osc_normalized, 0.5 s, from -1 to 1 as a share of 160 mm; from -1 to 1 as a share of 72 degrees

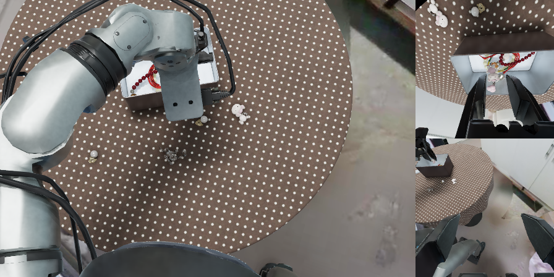R 156 -277 192, 75 35 -56, 36 -93 -10, 82. L 372 95 82, 22 6 -97, -28 96 0, 25. Camera 103 7 718, 25 4 -97, 16 -99 0

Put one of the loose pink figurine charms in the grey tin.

[0.000, 0.000, 0.000, 0.000, 0.000, 0.000, -1.00, -0.003, -0.008, -0.264, 0.003, -0.002, 0.001, 1.00]
